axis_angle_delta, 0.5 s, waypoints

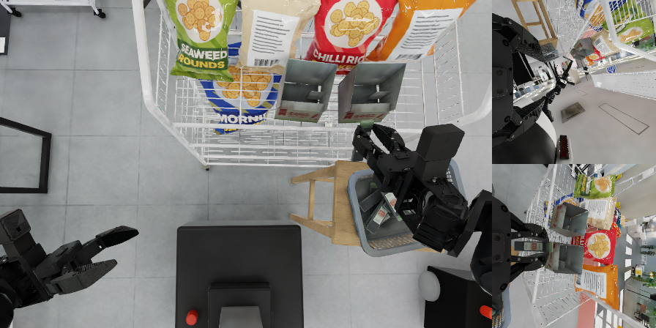R 437 -281 107, 73 6 -68, 10 -99 2, 29. L 218 190 186, 29 -94 16, -38 4 92, 94. Camera 300 6 697, 11 -3 -99, -2 -100 3

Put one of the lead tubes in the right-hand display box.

right position: 4.4 -0.9 6.6; rotation: 0.10 -0.99 -0.12 38.8; gripper: 1.8
